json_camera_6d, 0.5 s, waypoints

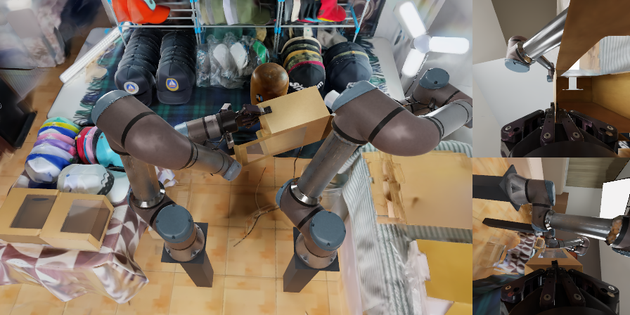R 406 -106 1106, -95 32 -3, -9 -37 -92, 0. L 107 -158 1046, 96 -28 1, 10 36 93, 3. Camera 1198, -2 -53 -85
{"right": {"position": [0.406, -0.106, 1.106], "rotation": [0.304, 0.874, -0.379, -0.091, -0.369, -0.925], "gripper": 0.000}, "left": {"position": [0.107, -0.158, 1.046], "rotation": [0.261, 0.891, -0.371, 0.099, 0.357, 0.929], "gripper": 0.003}}

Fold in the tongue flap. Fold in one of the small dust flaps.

{"right": {"position": [0.321, -0.156, 1.133], "rotation": [0.304, 0.874, -0.379, -0.091, -0.369, -0.925], "gripper": 0.000}, "left": {"position": [0.107, -0.159, 1.046], "rotation": [0.261, 0.892, -0.371, 0.099, 0.357, 0.929], "gripper": 0.000}}
